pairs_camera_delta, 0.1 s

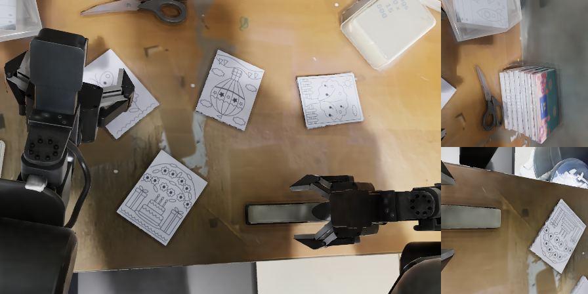R 129 107 712, -71 15 69, -5 -98 17, 71. L -188 -112 574, -7 -70 71, 96 15 24, 107. Camera 706, 27 -17 -95

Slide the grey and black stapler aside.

R: position x=-1 y=+3 z=+10 rotation rx=-0.1 ry=-0.2 rz=+0.3 grip=-2
